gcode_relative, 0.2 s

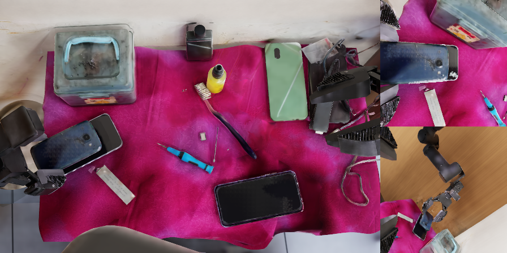R 325 -145 294, -26 94 -20, 77 7 -64, 82. L 294 274 38, 23 -37 -90, -85 -53 0, 66. Camera 157 7 912, 23 2 -97, 7 -100 0

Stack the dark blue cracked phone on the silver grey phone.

T2 G91 G1 X4.6 Y-6.1 Z-8.5 A-0.1 B-0.1 C0.1 S51.6
